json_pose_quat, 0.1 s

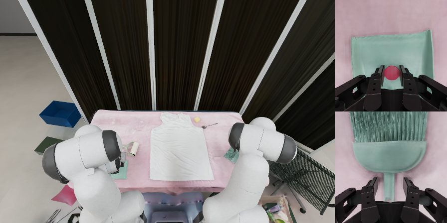R 391 -539 19, 0 -1 -100, 74 -67 0, 45. L 301 383 25, 0 0 -100, -100 -5 0, 26. Camera -129 33 1085, 69 1 -73, 3 -100 1
{"right": {"position": [0.391, -0.539, 0.019], "rotation": [0.003, 0.915, 0.404, -0.002], "gripper": 0.045}, "left": {"position": [0.301, 0.383, 0.025], "rotation": [0.000, -0.723, 0.691, 0.001], "gripper": 0.026}}

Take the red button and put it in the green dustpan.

{"right": {"position": [0.390, -0.537, 0.021], "rotation": [0.001, 0.915, 0.404, -0.002]}, "left": {"position": [0.300, 0.384, 0.025], "rotation": [0.000, -0.722, 0.692, 0.001], "gripper": 0.000}}
